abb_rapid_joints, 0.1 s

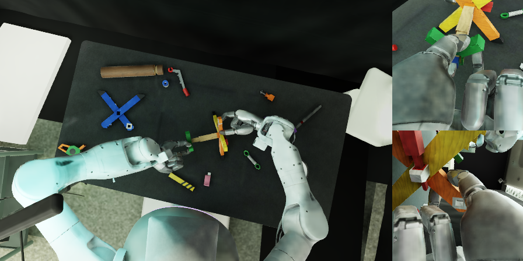R joints 58 -37 27 62 -54 44 -1, 451 -71 112, -54 82 -22, -68 -27 68, 24, tips -48 -80 197, -46 -112 198, -27 -79 96, -7 -82 91, 12 -87 82. L joints 104 -48 -41 111 90 -27 -14, 365 33 124, 45 -87 -20, -69 -19 -70, 11, tips -46 84 191, -47 106 192, -26 78 96, -7 82 92, 11 86 82. Camera 381 10 1287, 4 1 -100, 16 -99 0
T_ROB_R: MoveAbsJ [57.6,-36.6,27.0,62.3,-53.8,44.3,-1.2], vmax, fine, tool0;
T_ROB_R: g_MoveTo 23.6;
T_ROB_R: Set_thumb [-48.3,-79.9,197.5];
T_ROB_R: Set_index [-45.5,-111.6,197.9];
T_ROB_R: Set_middle [-27.1,-78.7,95.9];
T_ROB_R: Set_ring [-6.6,-81.7,91.3];
T_ROB_R: Set_little [12.3,-87.0,82.0];
T_ROB_L: MoveAbsJ [104.0,-47.7,-41.0,111.4,89.6,-27.4,-13.5], vmax, fine, tool0;
T_ROB_L: g_MoveTo 11.2;
T_ROB_L: Set_thumb [-46.1,84.4,190.9];
T_ROB_L: Set_index [-47.3,105.7,191.9];
T_ROB_L: Set_middle [-26.4,78.4,96.4];
T_ROB_L: Set_ring [-7.0,81.7,91.7];
T_ROB_L: Set_little [11.3,86.2,82.2];

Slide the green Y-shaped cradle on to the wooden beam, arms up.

T_ROB_R: g_MoveTo 0.0;
T_ROB_R: Set_thumb [-48.2,-79.9,197.5];
T_ROB_R: Set_index [-45.4,-111.2,197.8];
T_ROB_R: Set_ring [-6.6,-81.6,91.4];
T_ROB_L: MoveAbsJ [103.9,-47.0,-40.7,111.2,90.2,-27.5,-13.1], vmax, fine, tool0;
T_ROB_L: g_MoveTo 0.0;
T_ROB_L: Set_thumb [-46.3,84.2,191.1];
T_ROB_L: Set_index [-47.3,105.6,191.8];
T_ROB_L: Set_middle [-26.3,78.3,96.5];
T_ROB_L: Set_ring [-7.0,81.6,91.8];
